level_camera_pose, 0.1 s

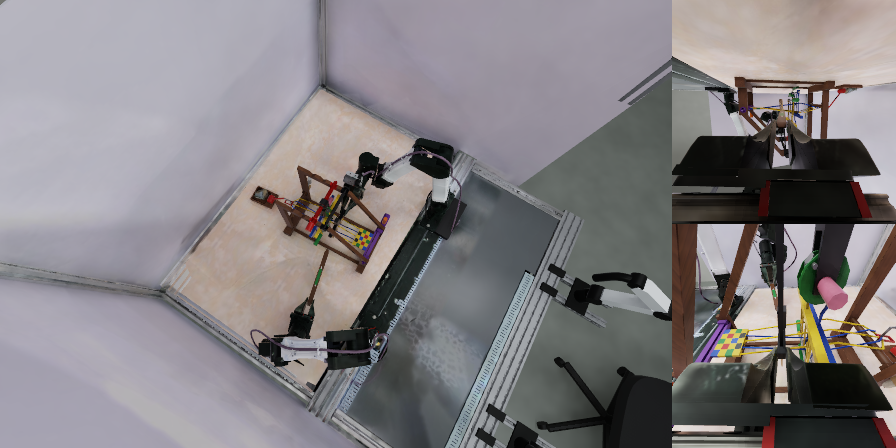R 37 1150 388, -48 -1 -88, -88 6 48, 12. L -90 1184 50, 21 70 68, -95 -1 31, 16. Camera 1298, 1 96 28, 100 -1 0
R509787347452499412412506548012 L478796263521570568405499531016

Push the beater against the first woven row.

R507788348453500412412501547000 L478796263521570568405499531000
